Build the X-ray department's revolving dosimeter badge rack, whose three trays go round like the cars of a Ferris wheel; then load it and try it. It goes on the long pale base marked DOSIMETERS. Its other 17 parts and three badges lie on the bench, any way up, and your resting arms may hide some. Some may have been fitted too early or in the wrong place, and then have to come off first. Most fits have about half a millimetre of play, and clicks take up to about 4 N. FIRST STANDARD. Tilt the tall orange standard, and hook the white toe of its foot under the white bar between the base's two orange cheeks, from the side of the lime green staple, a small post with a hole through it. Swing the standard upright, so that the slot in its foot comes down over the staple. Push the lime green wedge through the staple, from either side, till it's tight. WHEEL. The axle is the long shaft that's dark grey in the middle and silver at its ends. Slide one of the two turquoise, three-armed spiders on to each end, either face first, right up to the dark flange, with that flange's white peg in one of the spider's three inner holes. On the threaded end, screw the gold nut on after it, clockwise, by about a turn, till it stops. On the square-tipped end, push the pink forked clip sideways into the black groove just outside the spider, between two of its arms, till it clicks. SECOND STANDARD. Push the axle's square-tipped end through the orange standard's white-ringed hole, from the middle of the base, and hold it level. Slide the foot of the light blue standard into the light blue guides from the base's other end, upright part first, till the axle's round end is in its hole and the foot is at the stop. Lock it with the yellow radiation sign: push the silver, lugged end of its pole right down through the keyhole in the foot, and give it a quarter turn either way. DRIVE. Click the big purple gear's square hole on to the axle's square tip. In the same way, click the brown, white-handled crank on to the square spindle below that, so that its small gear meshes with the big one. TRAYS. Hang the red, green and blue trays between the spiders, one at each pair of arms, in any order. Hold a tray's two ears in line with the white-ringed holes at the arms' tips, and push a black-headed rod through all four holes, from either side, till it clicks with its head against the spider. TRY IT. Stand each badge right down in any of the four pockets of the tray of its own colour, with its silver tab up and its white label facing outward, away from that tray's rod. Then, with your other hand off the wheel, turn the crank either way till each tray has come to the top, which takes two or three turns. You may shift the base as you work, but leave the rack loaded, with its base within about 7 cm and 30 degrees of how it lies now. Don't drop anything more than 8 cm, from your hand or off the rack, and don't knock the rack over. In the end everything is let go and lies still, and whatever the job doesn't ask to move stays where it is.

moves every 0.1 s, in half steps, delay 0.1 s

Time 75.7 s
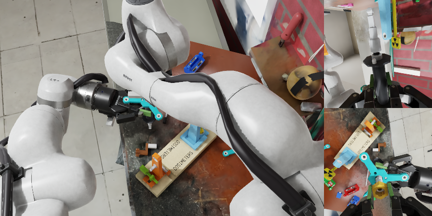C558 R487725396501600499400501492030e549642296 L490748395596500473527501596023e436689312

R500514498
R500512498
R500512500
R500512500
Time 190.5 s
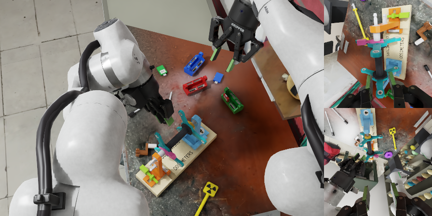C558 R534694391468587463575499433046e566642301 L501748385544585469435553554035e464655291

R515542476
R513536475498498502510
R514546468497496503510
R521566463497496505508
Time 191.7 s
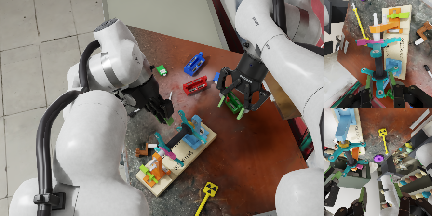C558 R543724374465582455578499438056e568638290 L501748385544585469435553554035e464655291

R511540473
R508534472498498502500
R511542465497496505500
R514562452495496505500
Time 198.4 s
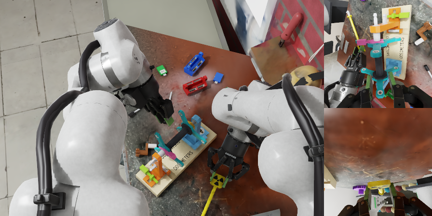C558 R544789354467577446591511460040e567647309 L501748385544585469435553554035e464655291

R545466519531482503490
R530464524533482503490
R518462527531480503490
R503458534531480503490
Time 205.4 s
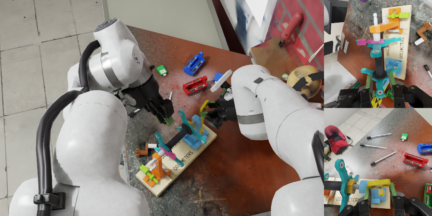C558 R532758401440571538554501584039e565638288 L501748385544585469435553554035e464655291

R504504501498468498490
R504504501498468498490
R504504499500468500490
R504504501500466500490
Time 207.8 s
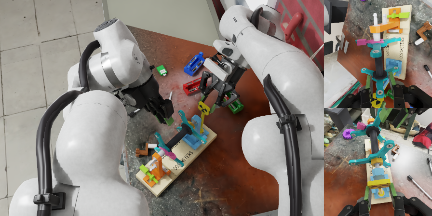C558 R531758402452571449428501569039e564662328 L501748385544585469435553554035e464655291

R503504503
R503504503
R503504503
R503504503
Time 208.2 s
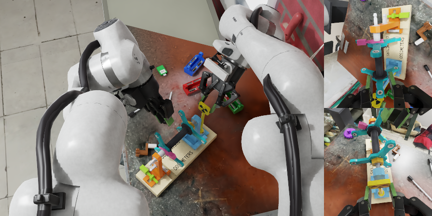C558 R532758402451571449428500569040e564663328 L501748385544585469435553554035e464655291

R500504502
R500504502
R500504502
R500502500 L498484500502508500500
R500500500 L498466498506516501500
R500500500500500500514 L498450490509528502500
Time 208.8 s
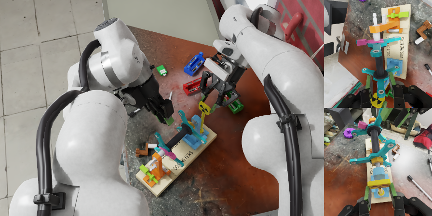C558 R532758402451571449428500569040e564663328 L501745385542585469438552559035e464654290

R500500500500500500514 L497448478511534502500
R500500500500500500514 L497470456511536502500
R500498498500500500508 L492488436513534501500
R502498498 L496502452508520500500
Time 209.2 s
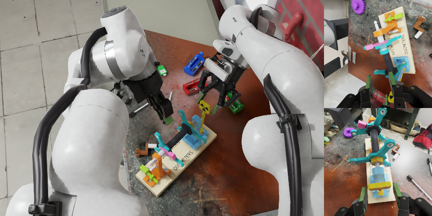C558 R532758403451571449428500569054e564663328 L501738377533588466456547577035e464651285

R510486506 L496502454508520500500
R515476513 L492504446510528500500
R515478511 L496502452509520502500
R516480515 L495498450511520502500
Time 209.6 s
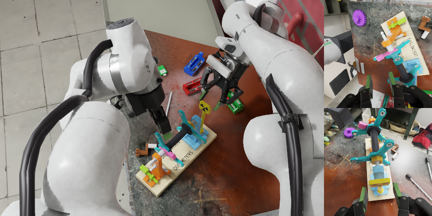C558 R534755405451571450428499569054e565663328 L500737367529590467468541585035e464645276

R519476520 L494504442510530500500
R516474519 L498504451508522500500
R515478511 L495500450509520502500
R510488510 L492502444511528502500
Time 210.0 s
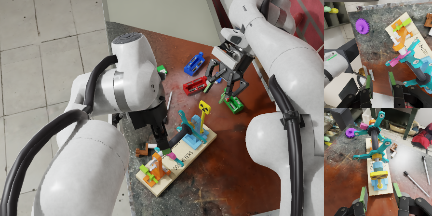C558 R537751408451571450428499569054e567665330 L499737357523592468484536592035e462640265

R508488508 L498504451508522500500
R505492503 L496504452510522500500
L491512449511530502500
L495532440515534501500
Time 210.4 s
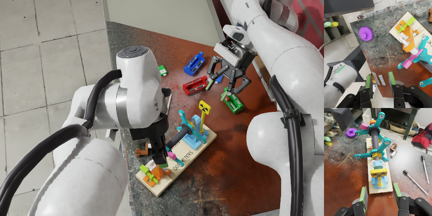C558 R538749409451571449428500569054e567665330 L498739346516594470504530595035e461637256

L496542446516536501500
L491560459514534499500
L497564466513534501500
L498540480508520500500
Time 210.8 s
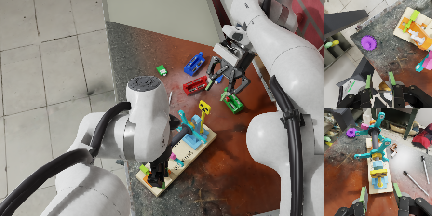C558 R538749409451571449428500569054e567665331 L498750336510597476529521594035e460636248

L498538480508520500500
L496548474510530500500
L499546476510522500500
L499544476510520500500
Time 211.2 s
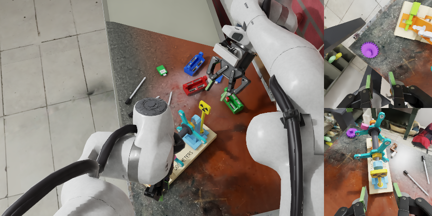C558 R538749409451571449428500569054e567665331 L498759331506598480544515589035e460635246

L497544476510528500500
L499542478509520502500
L499544478510520500500
L495544477512530499500
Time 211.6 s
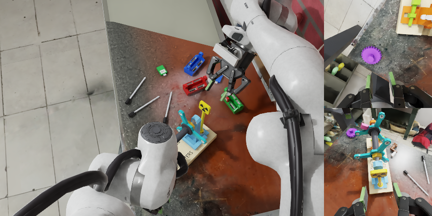C558 R538749409451571449428500569054e567666331 L497767327503599485558510581035e460635244

L499542476508522500500
L499544476510520500500
L500540482510526500500
L499544478508522500500
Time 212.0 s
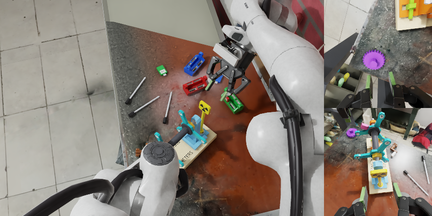C558 R538749409451571449428500569054e567666331 L497776322501600492572505569035e460635244

L500536482506516501500
L500526492506516501500
L499528486506514501500
L499526488506512499500
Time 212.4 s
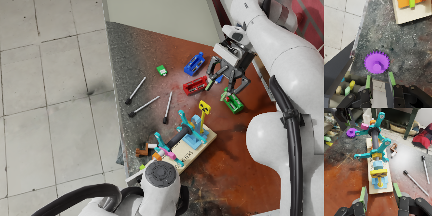C558 R538749409451571449428500569054e567666331 L496783318500600496580502560035e461635245

L501518494504510499500
L502510498502506500500
L502510498502504500500
L502510498502506500500
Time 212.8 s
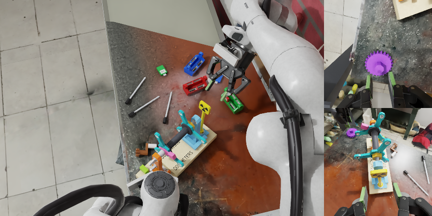C558 R538749409451571449428500569054e567666331 L496785317500600498583501556035e462636246

L501516494502508502500
L501514494504508501500
L502510498
L500506498
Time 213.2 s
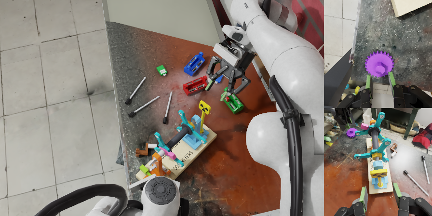C558 R538749409451571449428500569054e567666331 L496788315500600500585500552035e462636247

L502502502
hold
hold
hold
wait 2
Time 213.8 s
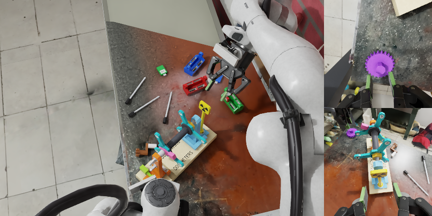C558 R538749409451571449428500569054e567666331 L496788315500600500585500552035e463636248

hold
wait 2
L500516502
L501528504
L501526504
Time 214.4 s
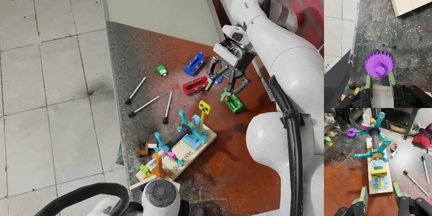C558 R538749409451571449428500569054e567666331 L497791315500600500585500552035e463636250

L501518504
L498514502
L498520502
L498518502
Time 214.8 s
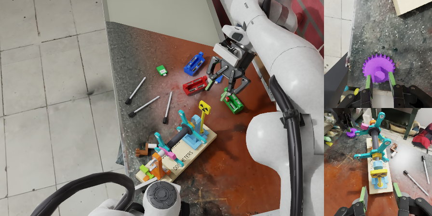C558 R538749409451571449428500569054e567666331 L497795316500600500585500552035e466637255

L498508502
L498508500
L498512500
L498516502
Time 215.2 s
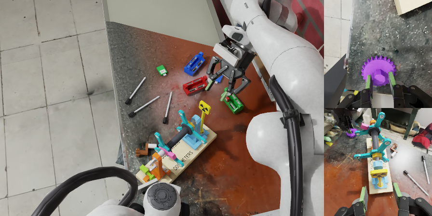C558 R538749409451571449428500569054e567666331 L497797316500600500585500552035e467638258

L497508503
L497502503
L498498500500500500465
L498498500500500500465
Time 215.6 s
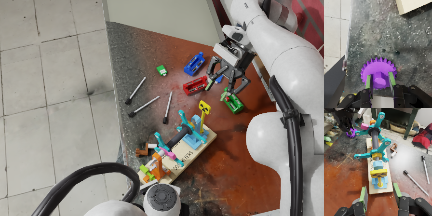C558 R538749409451571449428500569054e567666331 L497798316500600500585500552032e468639261

L498498500500500500467
L498498500500500500477
L498498500500500500477
L498498500500500500477
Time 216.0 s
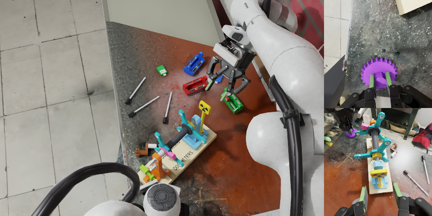C558 R538749409451571449428500569054e567665330 L497798316500600500585500552023e468639260

hold
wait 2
R487494486 L500476500
R474486473502500498500 L500452500498502500490
R458478458503500495500 L499442494489504496490
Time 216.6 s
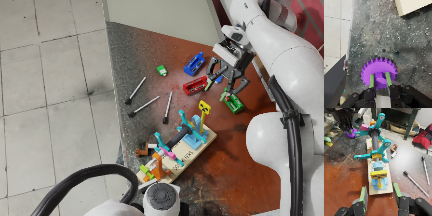C558 R536748406452571449428500569054e566663328 L497794316500600500586500552023e466638257

R455474452505502495500 L498454490482506494490
R464482457505502495500 L501472494482506492490
R466484456505502495500 L500472498480506492490
R459482454505500495500 L500468492476508491490
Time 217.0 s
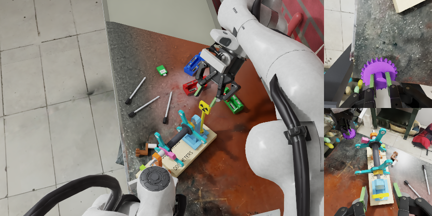C558 R527743398453574451428500570054e563654319 L496786314504599487588503548023e462636249

R457480454 L499468494477508489490
R459480454505500495500 L499468496481508486490
R461480453503502495500 L498470492482506481490
R461480453505502495500 L499470494484506481490
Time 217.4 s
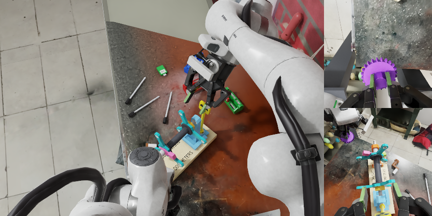C558 R518738389455576453428500570054e561647309 L496780313513595472591500542023e460636249

R459478454505500495500 L499468496485506477490
R459480454505500495500 L499468494484506473490
R467486462 L498474498487504478490
R478490472 L494476501493502475490
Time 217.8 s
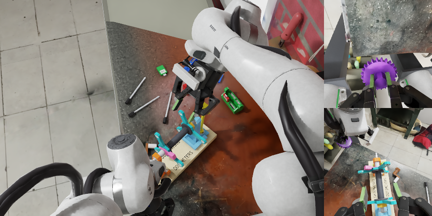C558 R509733380457578455428500569054e561642300 L495773312527588461591489539023e458636249

R485494477503500497500 L497474503495502468490
R489496486 L484472510500500461490
R492498492 L479474515504500462490
R504504499 L485478514506498462490
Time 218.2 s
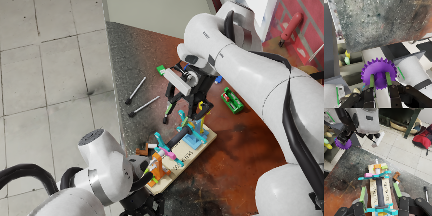C558 R507732377458579456428500569054e561641296 L493768313548579461586467538023e455636249

R504504499 L485478514506498462490
L481482518508498461490
L482482520508496463490
L484490522513494466490
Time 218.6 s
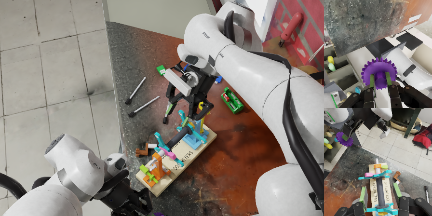C558 R507732377458579456428500569054e561641296 L489763316569564467572442537023e453636252

L487494525519492467490
L489500527522490471490
L489506527523488473490
L489506527525488474490
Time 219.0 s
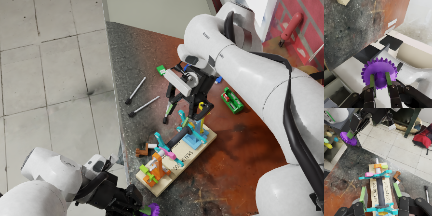C558 R507732377458580456428500569054e561641296 L487762322584552481555422530023e451637257

L489506527525488474490
L489506525528486480490
L491506524529484483490
L493504522530482487490
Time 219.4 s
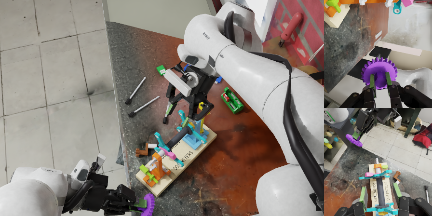C558 R507732377458580456428500569054e561641296 L485762327592540500539410517023e450639261

L491506523532482487490
L491506524532482489490
L491508523530482489490
L491506523530482489490
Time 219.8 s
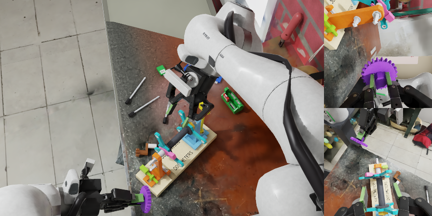C558 R507732377458580456428500569054e561641296 L483762332593531518531405501023e449639263

L489506523530480489490
L489508523531478493490
L490506521531478499490
L492506520529478504490
